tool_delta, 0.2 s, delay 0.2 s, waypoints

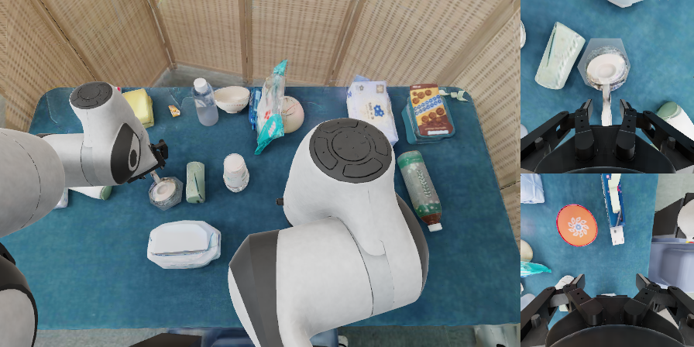R 80 560 115, 0 100 0, 2 0 -100, 85. L -285 765 313, -1 100 -1, -84 -2 -55, 46. Camera 830, 1 93 37, 100 -1 0

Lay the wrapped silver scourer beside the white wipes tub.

R500500499500500500501 L499499518502500499501
